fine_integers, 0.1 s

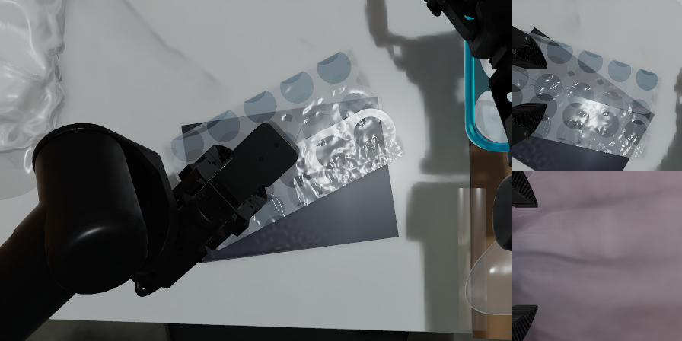R 583 -217 201, 95 16 -28, 16 -99 -3, 105. L 296 62 115, 25 -16 -95, -72 -69 -8, 41. Camera 298 -2 856, 0 6 -100, 1 -100 -6
58298,-21716,20104,-24134,-1720,-18124,10520,29587,6243,11473,28093,-12158,4628,4103

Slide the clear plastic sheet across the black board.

58298,-21716,20104,-24134,-1720,-18124,10520,31566,4575,10390,27975,-13614,3161,3151
